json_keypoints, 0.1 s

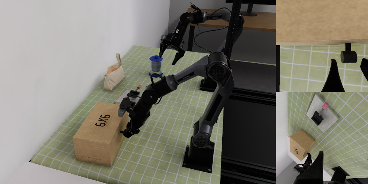R 234 -131 221, 29 52 -80, -74 -41 -53, 82. L 284 328 84, 48 5 -87, 9 -100 -1, 41. Camera 0 1059 745, 27 -81 -52, -95 -32 0
{"right": {"points": [199.7, -193.4, 317.1, 272.0, -109.8, 247.8, 196.0, -151.2, 193.7]}, "left": {"points": [226.6, 321.5, 189.0, 287.3, 297.1, 83.9, 281.7, 358.1, 84.3]}}

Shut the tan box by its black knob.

{"right": {"points": [199.6, -215.4, 324.0, 284.8, -142.5, 257.5, 212.6, -183.8, 198.2]}, "left": {"points": [215.7, 319.3, 217.1, 279.6, 294.3, 113.9, 274.5, 356.1, 114.4]}}
